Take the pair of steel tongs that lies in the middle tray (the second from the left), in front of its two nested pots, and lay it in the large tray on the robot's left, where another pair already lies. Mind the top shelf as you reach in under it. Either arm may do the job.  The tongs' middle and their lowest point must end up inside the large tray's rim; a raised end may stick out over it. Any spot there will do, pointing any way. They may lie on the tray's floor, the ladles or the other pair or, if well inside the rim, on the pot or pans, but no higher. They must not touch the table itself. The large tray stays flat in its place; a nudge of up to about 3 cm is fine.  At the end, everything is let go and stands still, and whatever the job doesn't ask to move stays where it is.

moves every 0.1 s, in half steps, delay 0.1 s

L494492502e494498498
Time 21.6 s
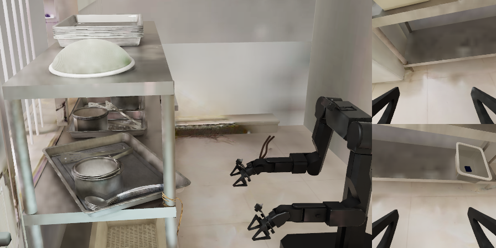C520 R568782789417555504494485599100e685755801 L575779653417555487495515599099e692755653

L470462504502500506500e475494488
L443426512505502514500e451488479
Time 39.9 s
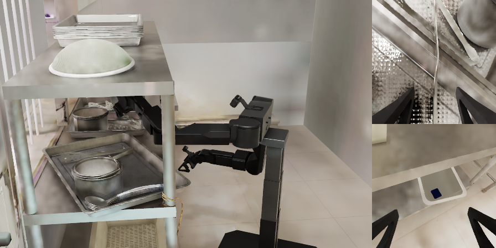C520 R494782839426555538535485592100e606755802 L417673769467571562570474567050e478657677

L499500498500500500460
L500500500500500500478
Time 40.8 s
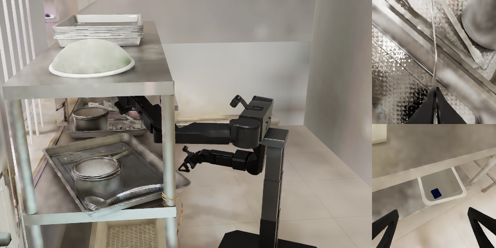C520 R494782839426555538535485592100e606755802 L416669768460573555568484571003e478653679

L537378518487502533498
L544378515483500534498
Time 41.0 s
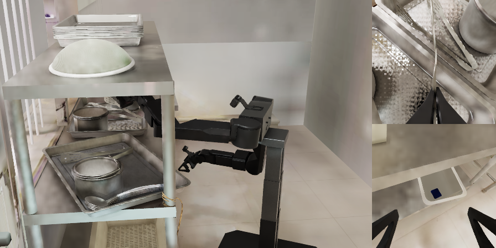C520 R494782839426555538535485592100e606755802 L418659769452571551568494573003e479647680

L535418514490502523498
L527460513498506511498
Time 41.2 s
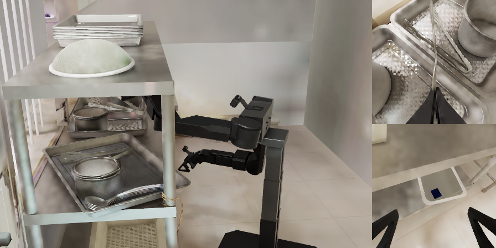C520 R494782839426555538535485592100e606755802 L421649770445569548568503573003e481642681

L513494506
L507500502
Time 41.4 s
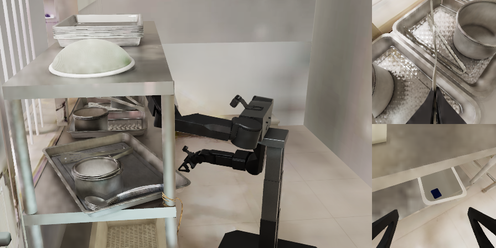C520 R494782839426555538535485592100e606755802 L421648770445568548568504573003e481640681

L506500500
L506500500
L507500502
L506500500
L506500500
L506500500
L506500500
L506500500
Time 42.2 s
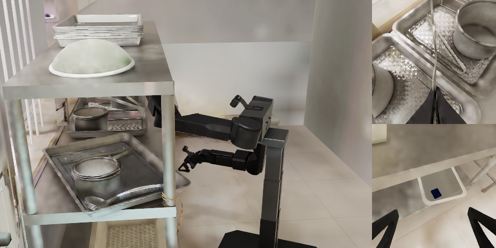C520 R494782839426555538535485592100e606755802 L422648771445568548568504573003e481640682

L506500500
L504500500
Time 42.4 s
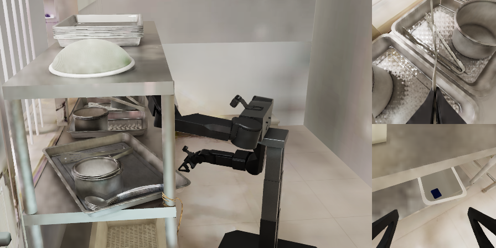C520 R494782839426555538535485592100e606755802 L422648771445568548569504572003e481640682

hold
hold
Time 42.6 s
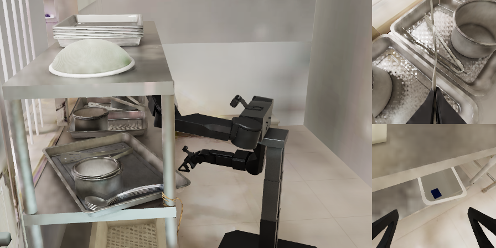C520 R494782839426555538535485592100e606755802 L423648771445568548569505572003e481640681

hold
L504500471
L507500440499502498498
L503498413
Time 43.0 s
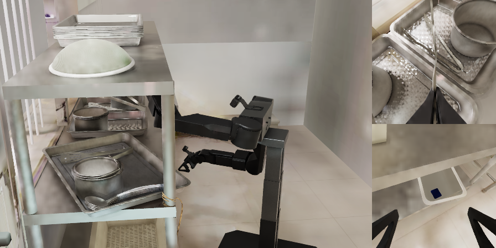C520 R495782839426555538536485592100e606755802 L424648770446569549570505571003e481640679

L497496437
L506496448503502501498
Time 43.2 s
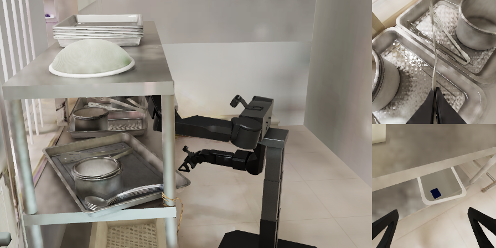C520 R495782839426555538536485592100e606755802 L423649761445569547569506572003e481641672

L516494447503506501498
L515494428502506499498e518498423
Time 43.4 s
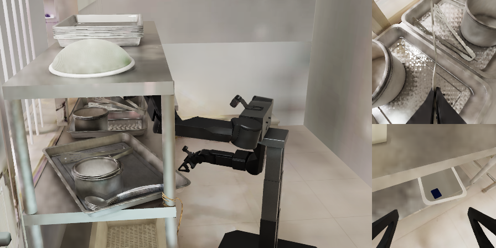C520 R494782839426555538535485592100e606755802 L424649757446569548570506571003e482642667

L500492438e517490442
L498488439
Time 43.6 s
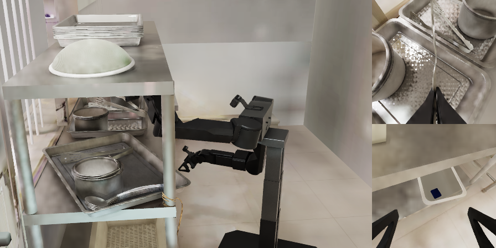C520 R495782839426555538536485592100e606755802 L425651751449570550572503570003e483643661

L511480438501502504498
L517478427502506506498
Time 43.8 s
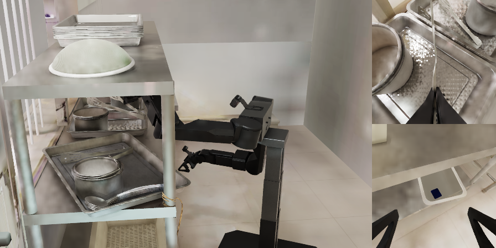C520 R494782839426555538535485592100e606755802 L426652745449570549573504569003e485643655

L503478439
L504478443
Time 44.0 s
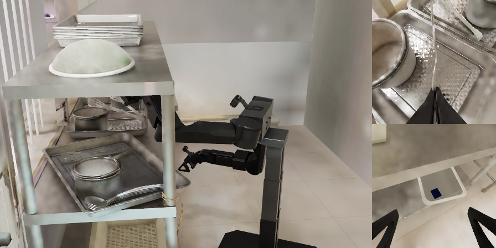C520 R494782839426555538536485592100e606755802 L426652739448570549572505569003e486644651

L514480441503504501498e529490446
L517480427e537492433
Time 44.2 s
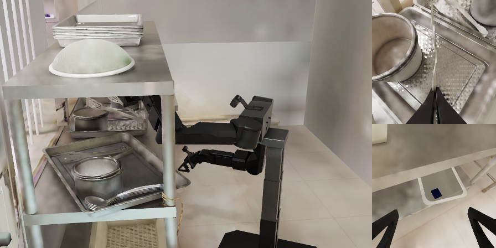C520 R494782839426555538535485592100e606755802 L427652735450570550573504568003e488644646

L498474432502496506498
L503482441
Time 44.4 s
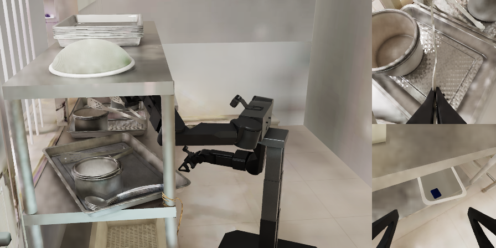C520 R495782839426555538536485592100e606755802 L427650726449570550573504568003e491644640

L514488441501504502498
L516486423
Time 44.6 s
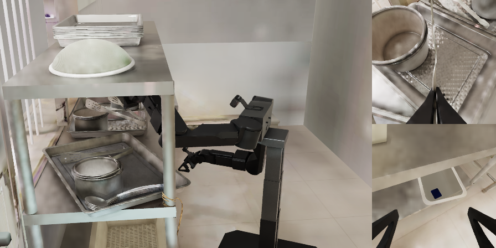C520 R494782839426555538535485592100e606755802 L429651724450570551574505567003e493644637

L502486437
L506482444
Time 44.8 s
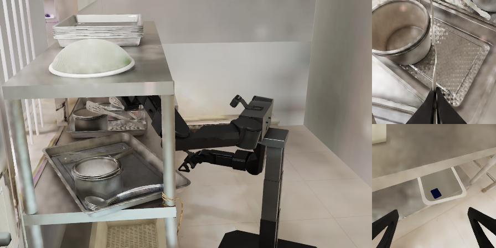C520 R494782839426555538536485592100e606755802 L429651717450571550574505567003e495645632

L517482442503504503498e538494453
L518482425503504503498e549498443
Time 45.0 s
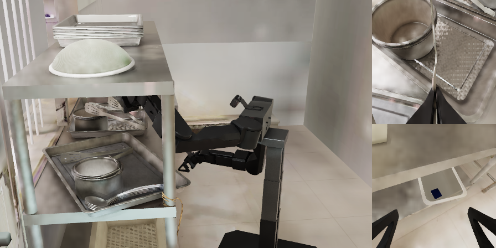C520 R494782839426555538535485592100e606755802 L430651713451571551575504565003e498646629

L503480430502496506498
L506488442
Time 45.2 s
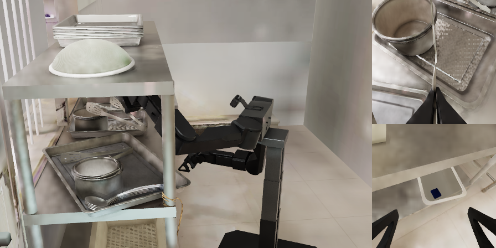C520 R495782839426555538536485592100e606755802 L431650704450570552575505566003e502646623

L516490440501504502498
L518490425
